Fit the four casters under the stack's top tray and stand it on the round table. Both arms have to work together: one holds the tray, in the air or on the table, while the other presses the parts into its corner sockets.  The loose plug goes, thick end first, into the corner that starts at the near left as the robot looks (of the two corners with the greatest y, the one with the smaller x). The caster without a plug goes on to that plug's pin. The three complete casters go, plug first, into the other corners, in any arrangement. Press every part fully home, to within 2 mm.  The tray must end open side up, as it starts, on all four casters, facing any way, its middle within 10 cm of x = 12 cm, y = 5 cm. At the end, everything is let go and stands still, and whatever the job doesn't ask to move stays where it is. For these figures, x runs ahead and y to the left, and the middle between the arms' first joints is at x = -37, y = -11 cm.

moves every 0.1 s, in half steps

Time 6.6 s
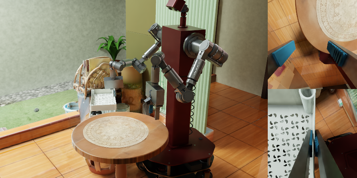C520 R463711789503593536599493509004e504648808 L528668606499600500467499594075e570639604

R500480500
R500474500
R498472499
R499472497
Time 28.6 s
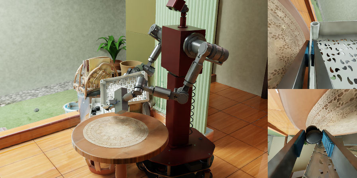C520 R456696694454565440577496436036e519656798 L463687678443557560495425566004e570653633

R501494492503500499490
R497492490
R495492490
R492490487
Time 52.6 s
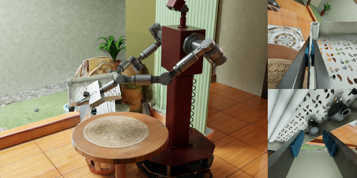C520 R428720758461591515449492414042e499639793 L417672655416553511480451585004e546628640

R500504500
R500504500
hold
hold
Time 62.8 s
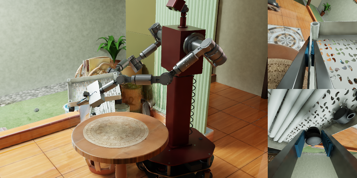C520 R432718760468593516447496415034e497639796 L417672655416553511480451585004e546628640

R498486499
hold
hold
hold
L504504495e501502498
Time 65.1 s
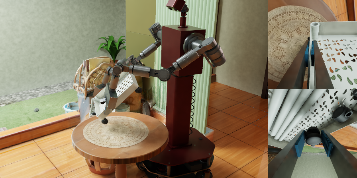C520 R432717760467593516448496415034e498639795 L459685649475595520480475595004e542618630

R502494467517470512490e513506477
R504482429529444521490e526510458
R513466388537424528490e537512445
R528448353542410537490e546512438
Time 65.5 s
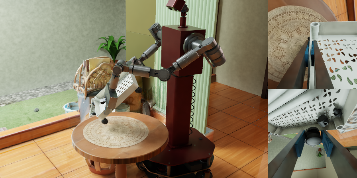C520 R433710742443580517491514401034e503640787 L459685649475595520480475595004e542618630

R550434322542406543490e553512436
R573424311537410545490e554508439
R585420324529422543490e551504448
R582430357521440535490e543500458
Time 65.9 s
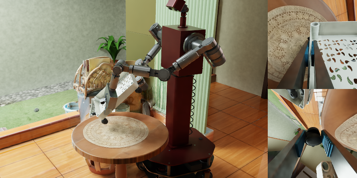C520 R447694704418556490540544419034e513642775 L459685649475595520480475595004e542618630

R557456412511464521490e527500473
R524484468505488508490e512500490
R503498497
hold
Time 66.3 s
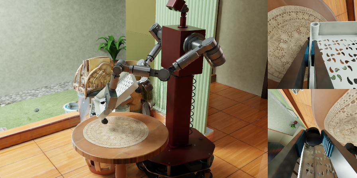C520 R453690696416551483545550426034e516642772 L459685649475595520480475595004e542618630

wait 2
R497498501
R496496505
R494496504
R494498504
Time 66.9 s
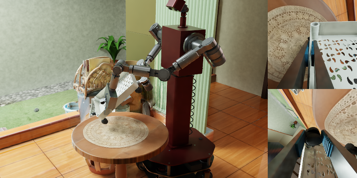C520 R452690697416551483545550426034e516642773 L459685649475595520480475595004e542618630

R496498505
R496498505e483492505
R497496503e484490503
R494496504
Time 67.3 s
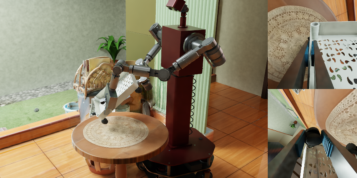C520 R451689698416551483545550426034e514641774 L459685649475595520480475595004e542618630

R494496504
R494496504
R496498505
R496498505
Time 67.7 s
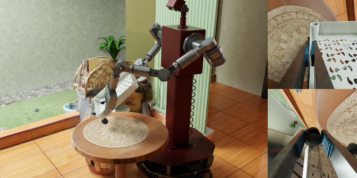C520 R450689698416551483545550426034e512641775 L459685649475595520480475595004e542618630

R497498503
Re492492499
hold
hold
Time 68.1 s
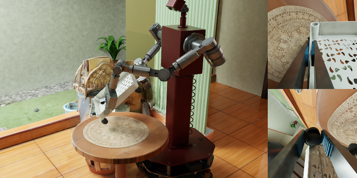C520 R450689699416551483545550426034e511640775 L459685649475595520480475595004e542618630

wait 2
R501498496
R502494494501500498490
R501496496
hold
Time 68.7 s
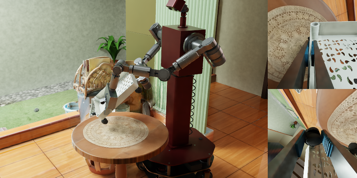C520 R450688698416551483545550426034e511640774 L459685649475595520480475595004e542618630

hold
hold
R499500496
R500500494501500498490
R496496494
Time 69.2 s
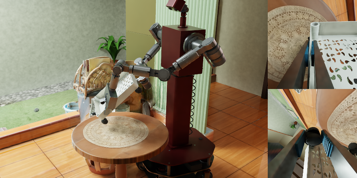C520 R450688698416552484545550426034e511639773 L459685649475595520480475595004e542618630

R493492495
R491490495
R489490494
R489490494
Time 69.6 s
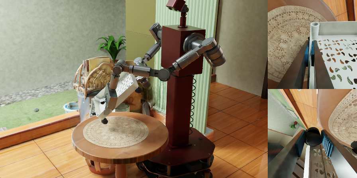C520 R448686697416552484546550426034e511638772 L459685649475595520480475595004e542618630

R489490494
R489490494
R490490492
R489490494
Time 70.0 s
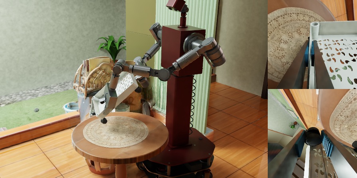C520 R446685696417553484546550426034e510636771 L459684648474594520478474594004e542618630

R489490494
R495494496
R499496497
hold
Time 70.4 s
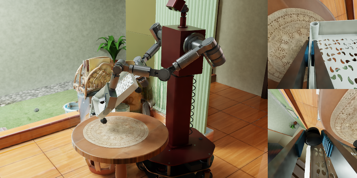C520 R445684695417553484546550427034e510636771 L459684648474594520479475594004e542618630

hold
R502500501
R503502503
R505504504
R506506502
R504504501
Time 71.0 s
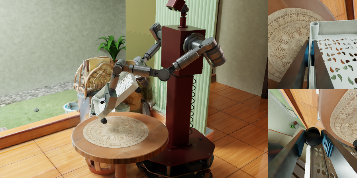C520 R445684695417552483546550426034e510636771 L459684648474594520480475595004e542618630

R503502503
R505504504
R506504502
R506504502
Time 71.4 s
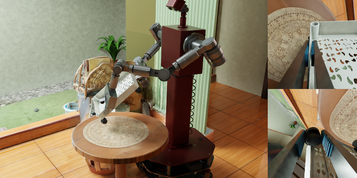C520 R446684696416552483546550426034e510636772 L459684648474595520480475595004e542618630

R504504501
R502502501500500500520
R500502500500500500520
R500502500502500501512
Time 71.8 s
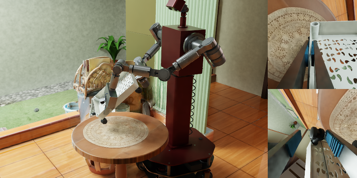C520 R447684696416552483546550426054e510637772 L459684648474595519479475595004e542618630

hold
hold
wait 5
R497506508501500496500e496502505
R487522523506502489500e491502512
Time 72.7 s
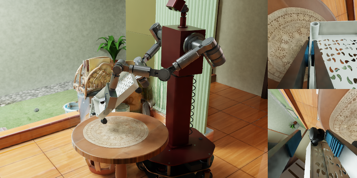C520 R446686697417554484547550427054e510637772 L459684648474595519480475595004e542618630

R475542544509506482500e487504519
R469558561512506472500e482506525
R469570574513506464500e480506533
R473576580510506461500e478508537
